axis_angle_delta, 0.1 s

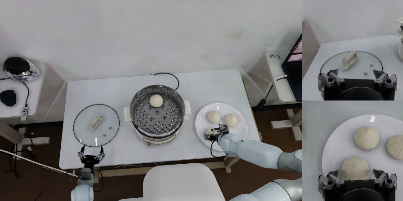R 472 -351 35, 51 3 -86, 6 -100 0, 89. L 433 328 113, 92 -4 -40, -9 -99 -12, 90. Camera 0 18 1390, 47 -2 -88, -8 -100 -2

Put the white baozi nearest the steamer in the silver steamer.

right position: 0.5 0.2 -1.4; rotation: -0.29 0.73 0.61 0.1; gripper: 8.2
